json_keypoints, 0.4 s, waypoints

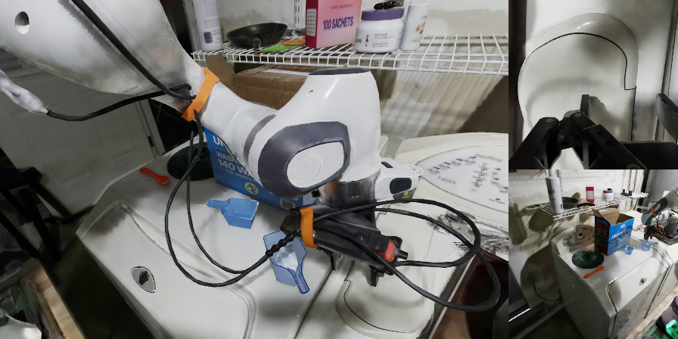R 489 -462 26, -1 -21 -98, -2 98 -21, 61. Camera 198 -513 442, 60 56 -57, 63 -77 -9
{"arm": {"points": [490.4, -436.9, 143.0, 489.8, -501.5, 34.2, 487.8, -422.6, 17.3]}}

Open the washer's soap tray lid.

{"arm": {"points": [493.3, -443.9, 124.8, 493.9, -509.3, 16.4, 492.1, -430.6, -1.1]}}
